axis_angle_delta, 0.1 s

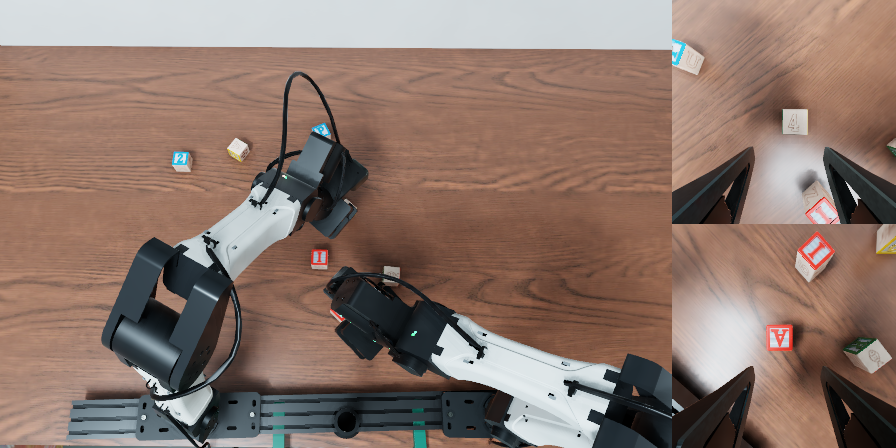R 160 -15 69, 28 28 -92, 72 -69 0, 63. L 357 31 73, 29 -28 -91, -69 -72 0, 63. Camera 27 24 892, 34 0 -94, 0 -100 0

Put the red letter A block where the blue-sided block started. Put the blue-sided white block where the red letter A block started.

right position: 0.3 0.3 0.5; rotation: 0.65 -0.74 -0.17 1.0; gripper: 6.4
left position: 0.0 0.0 0.0; rotation: -0.31 0.93 -0.18 0.4; gripper: 6.4
